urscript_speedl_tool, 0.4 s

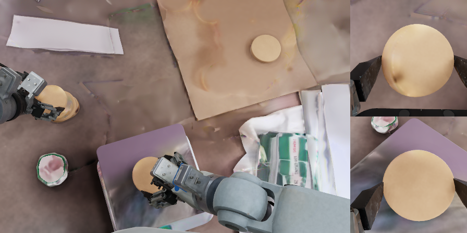R -55 1028 176, -58 76 29, 45 0 89, 83. L -324 1098 385, 27 88 38, 82 0 -57, 84. Camera 1192, 0 96 30, 100 0 0

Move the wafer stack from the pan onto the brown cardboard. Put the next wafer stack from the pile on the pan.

speedl(in_tool([-0.005, 0.004, 0.003, 0.00, -0.01, 0.00]), a=5) # right
rq_move(84) # right
speedl(in_tool([-0.004, 0.002, 0.004, 0.00, -0.01, 0.01]), a=5) # left
rq_move(84) # left
